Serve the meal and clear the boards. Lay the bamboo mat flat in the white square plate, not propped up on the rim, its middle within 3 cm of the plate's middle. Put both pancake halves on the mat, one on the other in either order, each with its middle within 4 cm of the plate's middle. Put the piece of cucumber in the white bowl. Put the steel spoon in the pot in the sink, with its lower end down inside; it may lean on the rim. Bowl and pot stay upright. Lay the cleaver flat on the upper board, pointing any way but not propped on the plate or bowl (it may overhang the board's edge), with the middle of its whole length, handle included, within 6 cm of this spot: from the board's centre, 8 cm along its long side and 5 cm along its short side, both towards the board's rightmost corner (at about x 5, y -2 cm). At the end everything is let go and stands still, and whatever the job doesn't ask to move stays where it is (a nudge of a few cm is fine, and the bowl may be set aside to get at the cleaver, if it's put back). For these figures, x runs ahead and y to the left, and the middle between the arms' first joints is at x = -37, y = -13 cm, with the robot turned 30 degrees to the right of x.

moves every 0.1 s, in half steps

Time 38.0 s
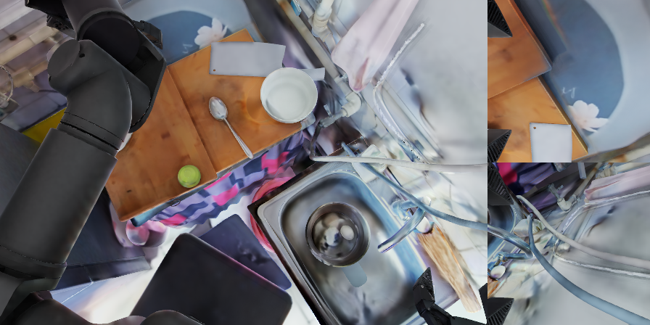C578 R604696241521559578597500474103e533685141 L445722364541591506591459502103e455624302

L522496503e529598475
L524496502e517610470
L530496502502506495500e506618468
L539498501502506495500e492628465
L546500498502508493500e476634462
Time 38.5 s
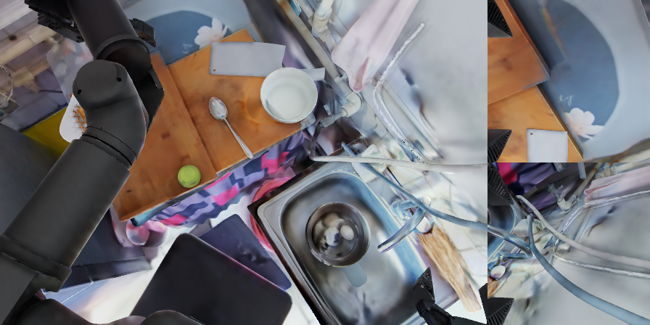C578 R604696241521559578597500474103e533685141 L440722365540592508592460504103e455633300

L554502496502510493500e456638461
L561504493499512492500e443634461
L570510488499514492500e448620463
L578516480497516491500e457608464
L586522473495518491500e464598466
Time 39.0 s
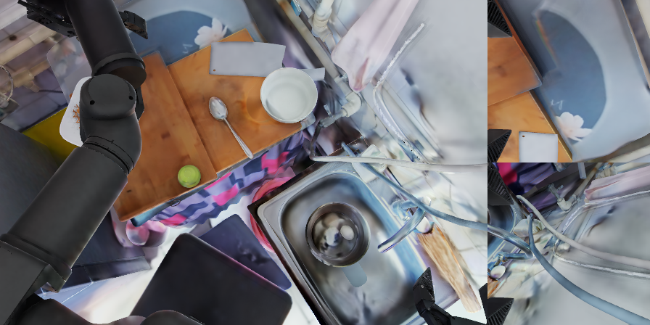C578 R604696241521559578597500474103e533685141 L436718369538592512592461506103e451642299

L591528469494518489500e473586467
L591532465492518490500e481576471
L593534462492518490500e488564472
L589534464492518490500
L585532465492518490500
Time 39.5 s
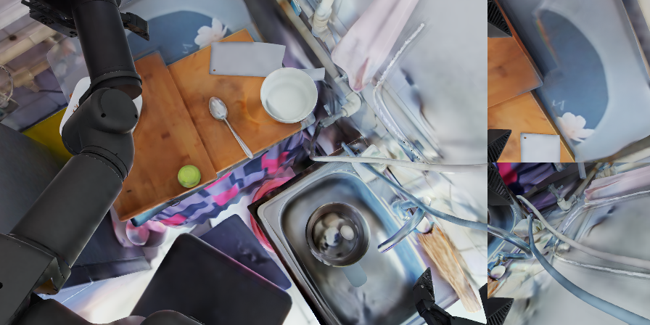C578 R604696241521559578597500474103e533685141 L437720367537592511593462504103e447648297

L585522471493514488500e504534482
L582514479495512487500e503528484
L570518477497512491500
L577518477495512487500
L581518477495514487500
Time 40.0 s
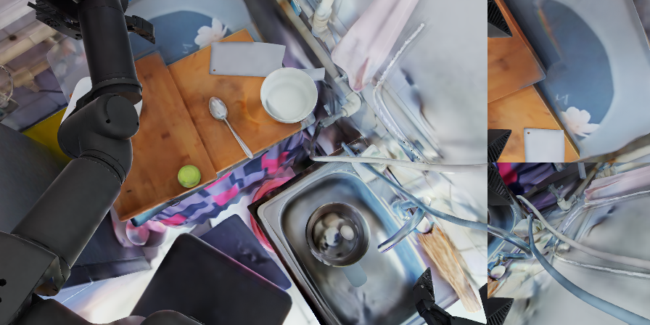C578 R604696241521559578597500474103e533685141 L442721366540591509591460502103e447651296

L557512482497510491500
L531504491499506496500
L518502496
L512500498
L508500499
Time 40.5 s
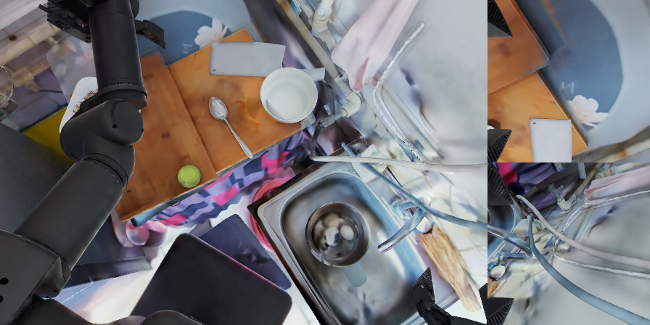C578 R604696241521559578597500474103e533685141 L447722364542590506590457500103e448652295

L504500499
hold
hold
hold
hold
L501498504e500498500
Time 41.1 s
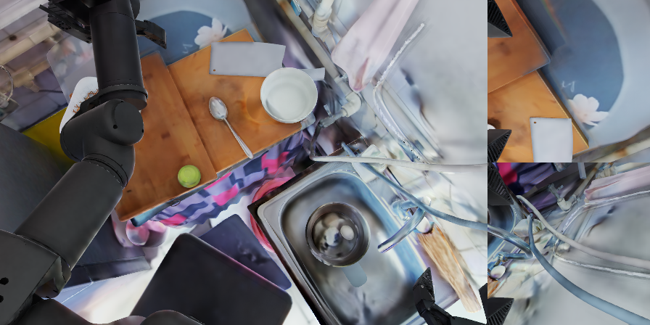C578 R604696241521559578597500474103e533685141 L447722364543590506590457500103e448652295

L503494509504508501500e499498503
L507484521509518501500e497496503
L509478531513526502500e493494505
L511474536517532505500e492492507
L513468542519540506500e490490508
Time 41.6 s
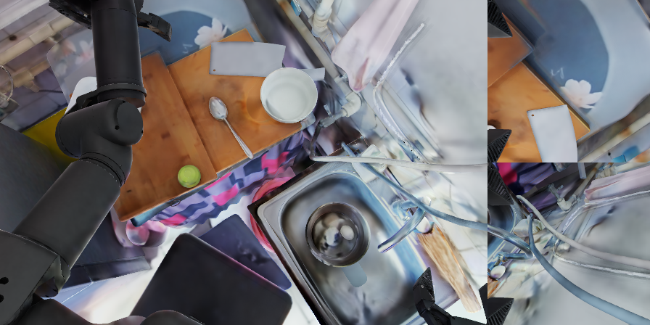C578 R604696241521559578597500474103e533685141 L451718371543590506588459476103e447651296

L520466544520548508500e488488509
L527466546522552509500e486486509
L535464543523558511500e488488509
L539470537524564513500e488488509
L543474531524566513500e486490507
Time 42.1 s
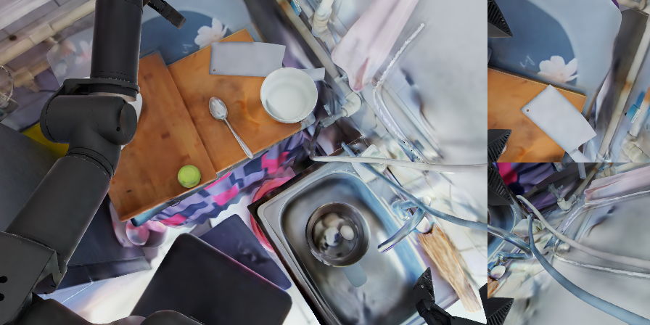C578 R604696241521559578597500474103e533685141 L462710381540592502564474428103e445648298

L551482522523568511500e486490507
L550492510521570511500e485492505
L552502496519572510500e485492505
L550514484517572511500e483492506
L543524472512570510500e483494506
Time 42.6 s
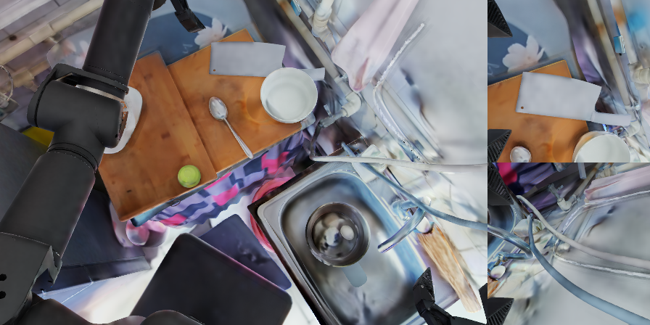C578 R604696241521559578597500474103e533685141 L479709380534594495507492401103e442647299

L534534460509568507500e482494504
L527538452506564504500e482496504
L518542445503560501500e480498503
L508546440502556499500e479500501
L497544437499552498500e477504500
